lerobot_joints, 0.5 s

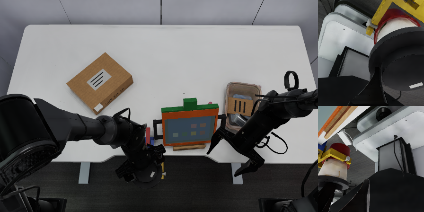R joints 9 111 -34 38 49 13, 141 -181 139, -43 41 -80, -63 -77 -6, 90. L joints -52 113 -46 -26 30 -61, 117 47 110, -24 -14 -96, 51 -86 0, 65. Camera 10 -2 857, 39 2 -92, 1 -100 -1
{"right_j1.pos": 8.8, "right_j2.pos": 110.5, "right_j3.pos": -34.5, "right_j4.pos": 38.2, "right_j5.pos": 48.9, "right_j6.pos": 12.8, "right_grip.pos": 90, "left_j1.pos": -52.2, "left_j2.pos": 112.7, "left_j3.pos": -45.5, "left_j4.pos": -25.7, "left_j5.pos": 30.3, "left_j6.pos": -61.0, "left_grip.pos": 65}

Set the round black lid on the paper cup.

{"right_j1.pos": 8.8, "right_j2.pos": 110.5, "right_j3.pos": -34.5, "right_j4.pos": 38.2, "right_j5.pos": 48.9, "right_j6.pos": 12.8, "right_grip.pos": 91, "left_j1.pos": -52.2, "left_j2.pos": 112.9, "left_j3.pos": -45.2, "left_j4.pos": -25.8, "left_j5.pos": 29.3, "left_j6.pos": -60.5, "left_grip.pos": 61}
